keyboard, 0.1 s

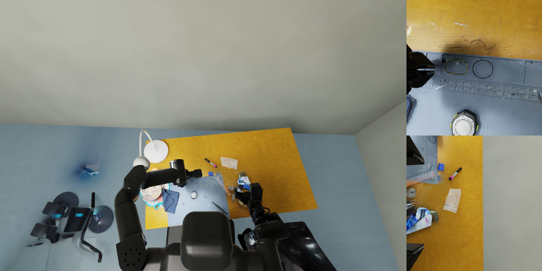R 257 1154 272, -9 62 78, 99 1 11, 107. L -114 1364 339, -1 100 1, 20 1 -98, 2. Camera 1391, 2 89 45, 100 -2 0

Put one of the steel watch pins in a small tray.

L> d6 s8 q7 z9
